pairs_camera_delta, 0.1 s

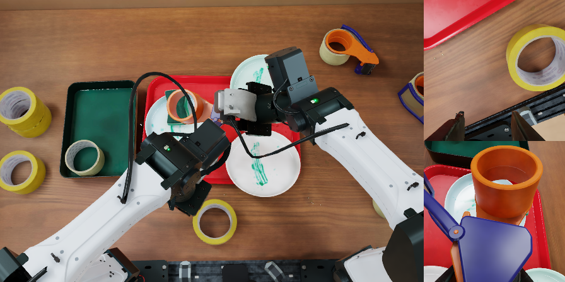R 37 -58 757, -68 3 73, 2 -100 5, 37. L -60 113 728, -2 34 94, 86 48 -16, 35. Camera 890, -2 -33 -94

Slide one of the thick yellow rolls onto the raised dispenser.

R: position x=+0 y=+0 z=+0 grip=-37 | L: position x=+12 y=+12 z=+15 rotation rx=-0.5 ry=+0.4 rz=-1.8 grip=+1
